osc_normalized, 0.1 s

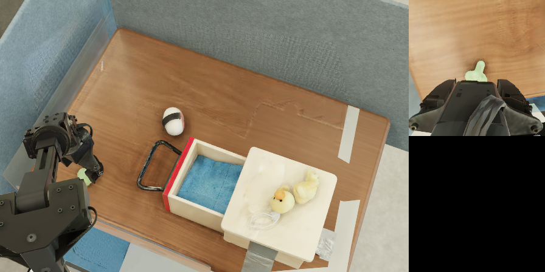R 219 187 53, -1 0 -100, -10 -100 0, 50. Camera 7 -155 871, 40 20 -90, 45 -89 0

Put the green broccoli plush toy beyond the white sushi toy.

[-0.001, 0.004, -0.035, 0.005, -0.005, -0.002, -1.00]
